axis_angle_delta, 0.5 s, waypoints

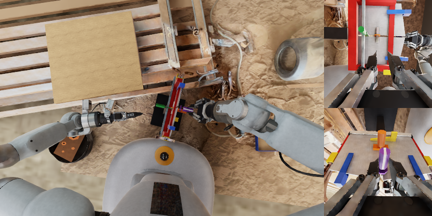R 329 -64 448, 3 45 -89, -100 6 0, 18. L 289 139 375, 26 -96 -6, 1 -6 100, 19. Camera 258 37 1233, 8 1 -100, 13 -99 0

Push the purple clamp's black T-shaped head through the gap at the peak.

right position: 0.2 0.7 0.0; rotation: -0.92 -0.36 0.11 0.4; gripper: 0.0
left position: 0.0 0.0 0.0; rotation: 0.19 -0.79 0.59 0.1; gripper: 2.0
